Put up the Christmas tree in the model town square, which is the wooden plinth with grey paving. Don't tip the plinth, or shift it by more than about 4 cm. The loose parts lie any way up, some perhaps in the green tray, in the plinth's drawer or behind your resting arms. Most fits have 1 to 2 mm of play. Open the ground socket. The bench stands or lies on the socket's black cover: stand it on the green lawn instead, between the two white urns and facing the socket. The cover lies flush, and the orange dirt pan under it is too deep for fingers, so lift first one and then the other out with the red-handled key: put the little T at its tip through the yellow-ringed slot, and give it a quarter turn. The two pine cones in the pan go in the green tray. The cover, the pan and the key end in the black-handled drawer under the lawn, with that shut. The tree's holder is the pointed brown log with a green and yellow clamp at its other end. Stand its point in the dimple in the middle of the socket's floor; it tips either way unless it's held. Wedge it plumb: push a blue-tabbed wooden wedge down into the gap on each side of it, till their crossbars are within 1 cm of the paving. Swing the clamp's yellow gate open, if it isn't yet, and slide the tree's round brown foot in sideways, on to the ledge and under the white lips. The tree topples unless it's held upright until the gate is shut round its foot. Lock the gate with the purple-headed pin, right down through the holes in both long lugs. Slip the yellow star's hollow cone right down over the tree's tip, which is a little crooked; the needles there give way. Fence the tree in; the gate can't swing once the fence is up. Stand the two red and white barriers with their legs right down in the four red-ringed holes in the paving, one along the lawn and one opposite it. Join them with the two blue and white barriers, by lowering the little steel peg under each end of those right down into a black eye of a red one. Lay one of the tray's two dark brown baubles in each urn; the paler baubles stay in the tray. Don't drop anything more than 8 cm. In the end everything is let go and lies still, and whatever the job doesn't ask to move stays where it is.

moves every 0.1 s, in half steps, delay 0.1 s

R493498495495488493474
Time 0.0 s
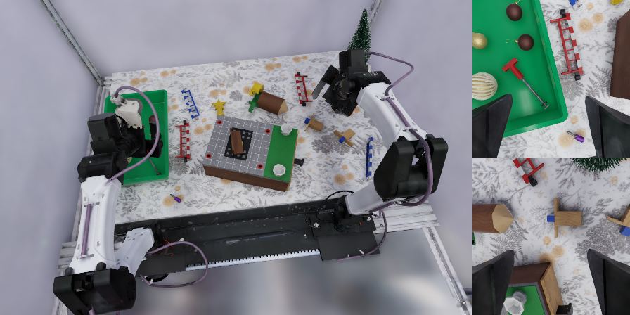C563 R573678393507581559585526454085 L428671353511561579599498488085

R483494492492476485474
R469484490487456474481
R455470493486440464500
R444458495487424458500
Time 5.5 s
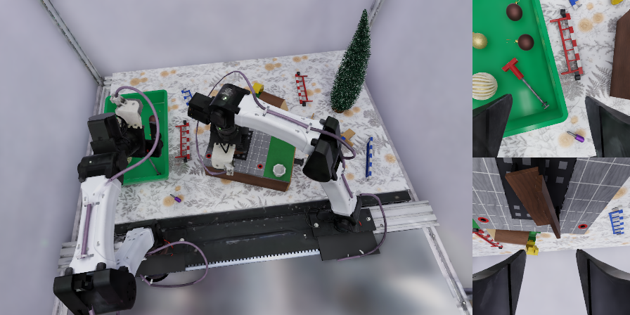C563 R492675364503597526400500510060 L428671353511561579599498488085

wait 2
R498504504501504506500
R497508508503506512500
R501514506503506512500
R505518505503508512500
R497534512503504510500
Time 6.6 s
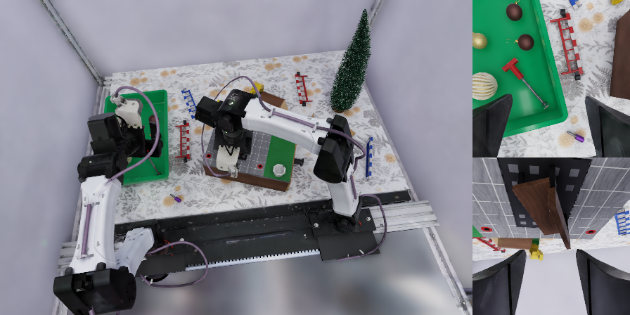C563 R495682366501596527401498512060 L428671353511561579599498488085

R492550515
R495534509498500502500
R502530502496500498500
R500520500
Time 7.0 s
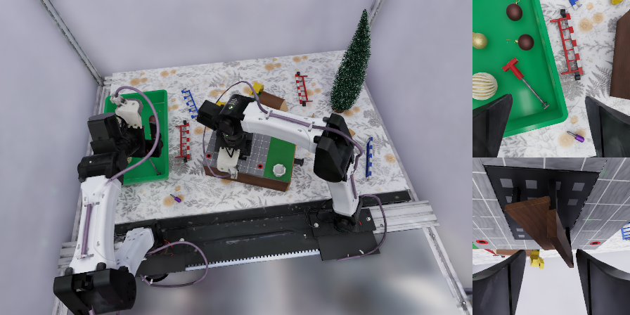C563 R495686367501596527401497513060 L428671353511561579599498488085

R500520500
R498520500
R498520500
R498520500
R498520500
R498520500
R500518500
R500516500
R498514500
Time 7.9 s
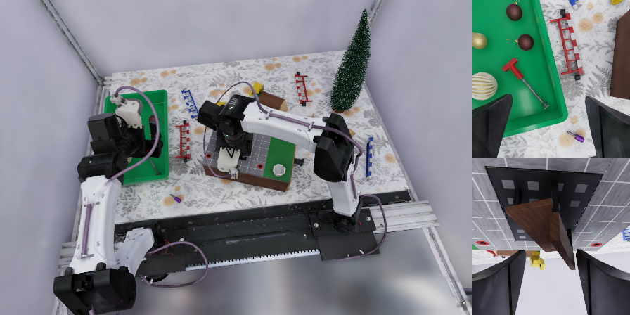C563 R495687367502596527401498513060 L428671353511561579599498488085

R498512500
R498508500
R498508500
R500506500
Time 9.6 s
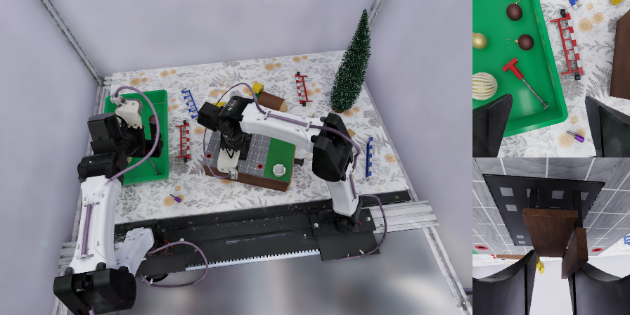C563 R495688367502597526401499513034 L428671353511561579599498488085

R506414497
R524416499495528505490
R549434498491556511490
R569464496486582514490
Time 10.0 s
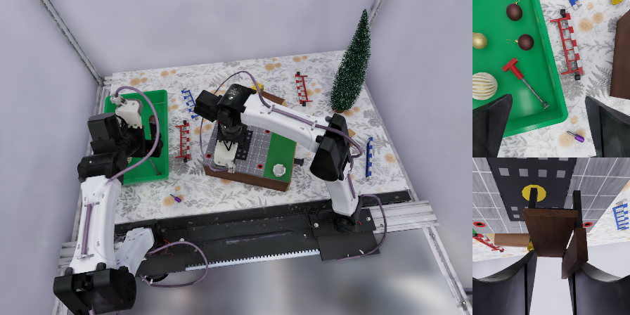C563 R494675368498596527402493519034 L428671353511561579599498488085

R577484495484596516490
R572492490484602520490
R566490486485604522490
R563490475483610522490
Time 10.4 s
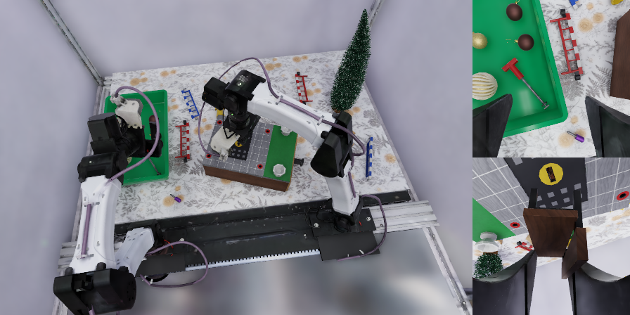C563 R505675370502598520420490559034 L428671353511561579599498488085

R565488465483614522490
R563490459484614520490
R559490457484612518490
R558492452484612514490
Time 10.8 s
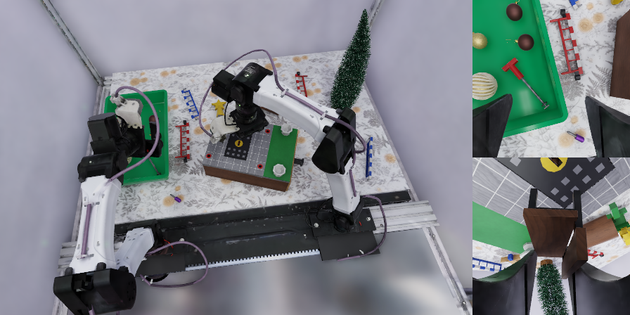C563 R513677368503599511460491591034 L428671353511561579599498488085

R556490450486610512490
R553488446487610511490
R549488443487610511490
R541486444487610509490
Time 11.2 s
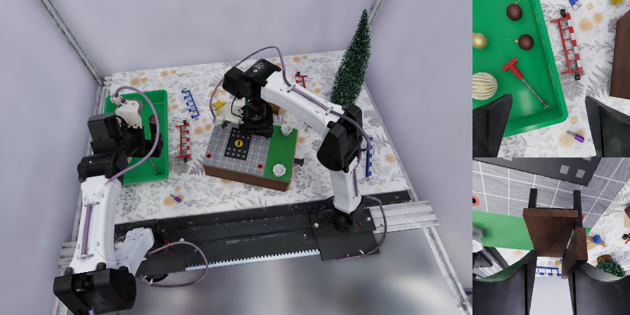C563 R521679364504600502509497600034 L428671353511561579599498488085

R537486446485610506490
R530486447485610504490
R529486445484610502490
R525484445484608500490
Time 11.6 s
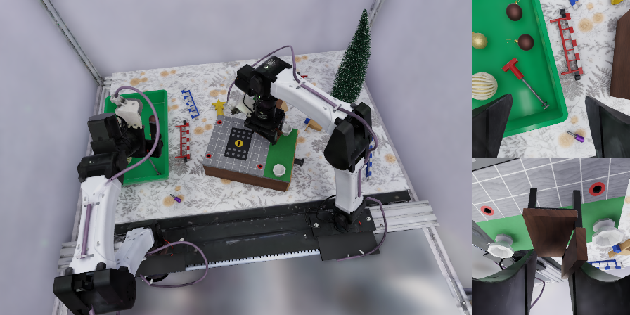C563 R526680359502600494555504583034 L428671353511561579599498488085

R520482446484608498490
R516480450484608496490
R512480451483608494490
R511482455483608492490
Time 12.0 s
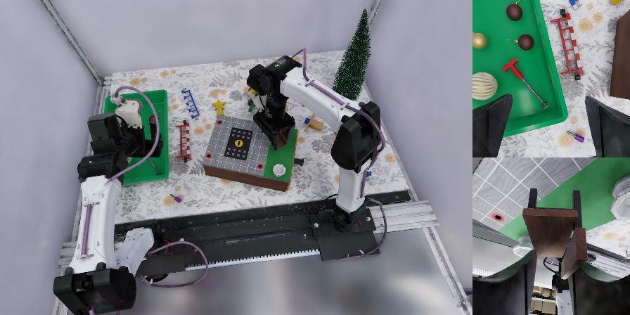C563 R530681354500599486588507547034 L428671353511561579599498488085

R509482459483606490490
R508482463483600490490
R506482466483594490490
R503488478489578495490
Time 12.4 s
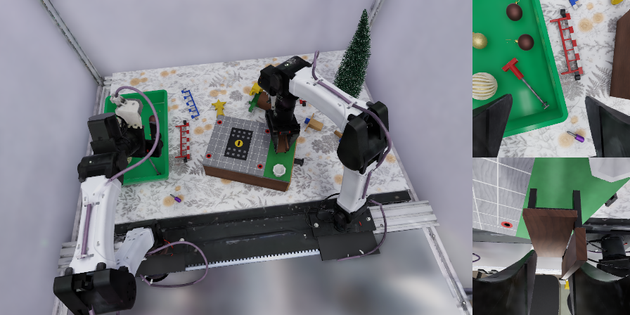C563 R531681351497598478600504503034 L428671353511561579599498488085

R497496488494564497490
R497516492498542500490
R495534495502526500490
R499526492502514500490
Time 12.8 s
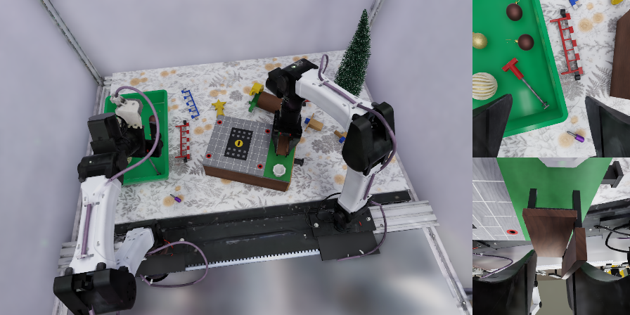C563 R532684349495597474598500480034 L428671353511561579599498488085

R501508492502510500490
R499492494504506502490
R501488494504506502490
R501488492504506502490
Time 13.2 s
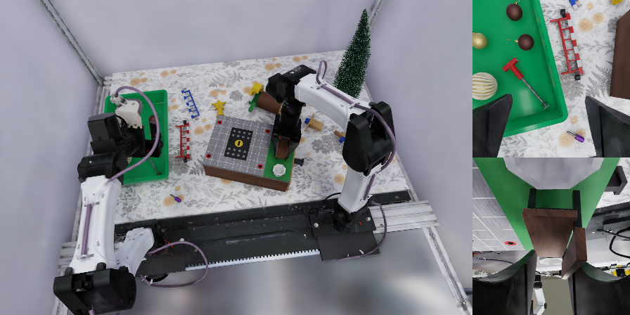C563 R532687349495596474598499478034 L428671353511561579599498488085

R501488492502506500490
R501486492502506500490
R501486492502506502490
R501486492
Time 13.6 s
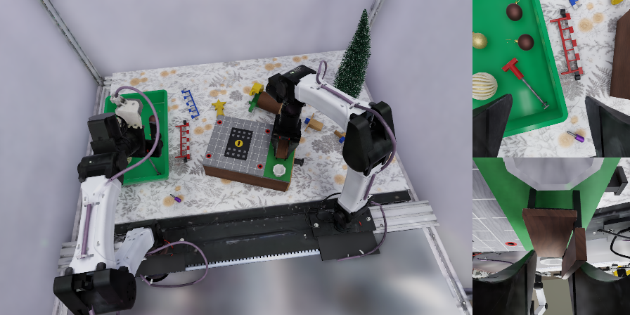C563 R532687349495597475597499477034 L428671353511561579599498488085

R501490492
R503494494
R502502496
R502504496
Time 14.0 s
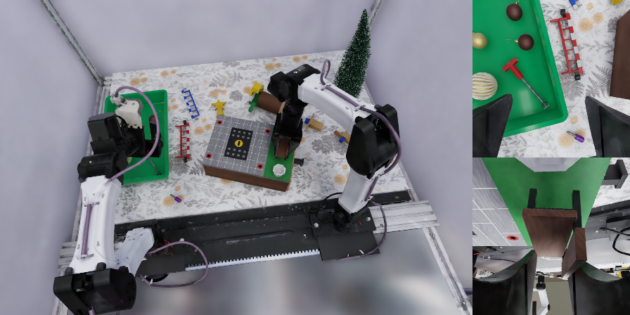C563 R532685348493597476597501475034 L428671353511561579599498488085

R502502498
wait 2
R495510507510500503490
R486516516519502508490
R488520515525502511490
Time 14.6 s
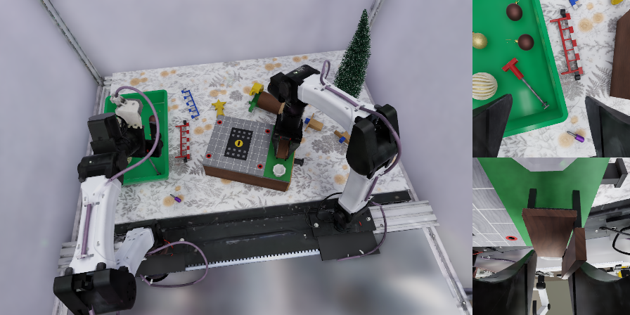C563 R532687347493597476597501475034 L428671353511561579599498488085

R488516515531502514490
R491506511525502511490
R493500509517500508490
R490498515512500503490
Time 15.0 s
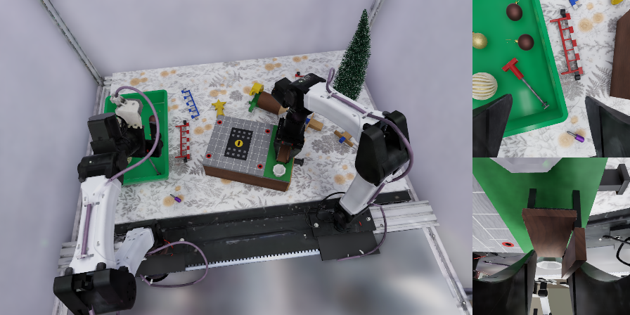C563 R533688346488598483596507473034 L428671353511561579599498488085

R492502513510498501490
R492502513508498501490
R492502513508498501490
R492502513508498501490
R492502513508498501490
R493502511508498501490
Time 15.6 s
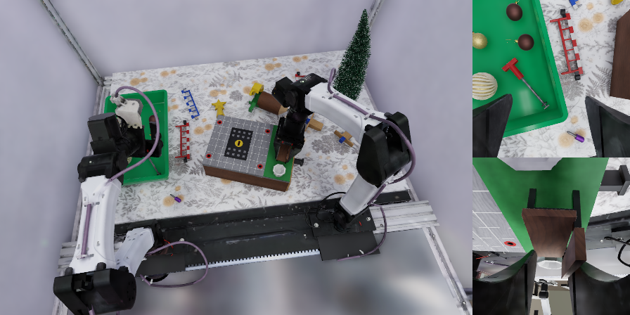C563 R532688347488598484596508473034 L428671353511561579599498488085

R493502509506498501490
R495500505
hold
hold
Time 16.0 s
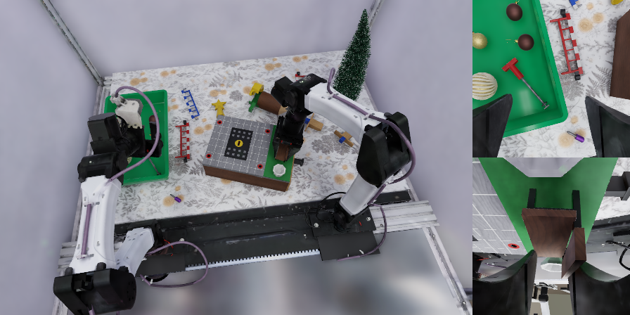C563 R532688348487598486596509474034 L428671353511561579599498488085

hold
hold
R498500502502500502523
R496502504502500502523
R504488500500500500523
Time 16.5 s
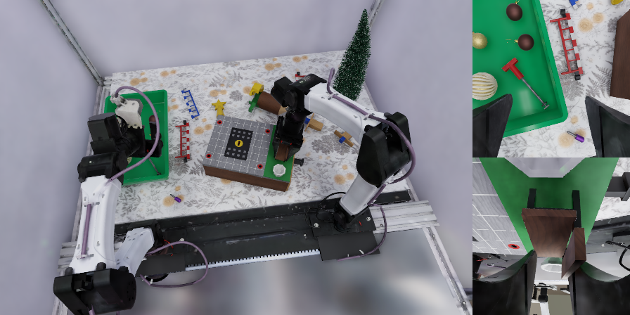C563 R532688348487598487596509474054 L428671353511561579599498488085

R513472495496500498500
R514444500
R516420504498498498500
R528430505512472503500
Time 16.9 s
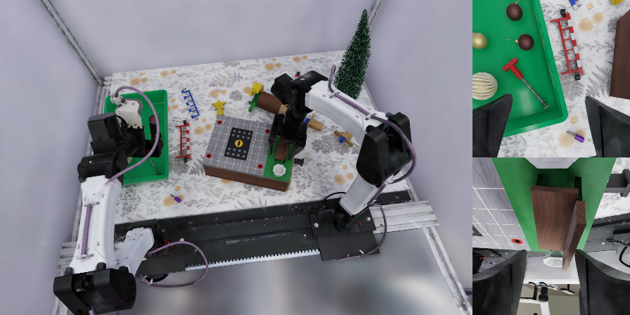C563 R531682350486598489596511474057 L428671353511561579599498488085

R544452501521446507500
R561478493529424509500
R567484494535414512500
R565494498543404515500
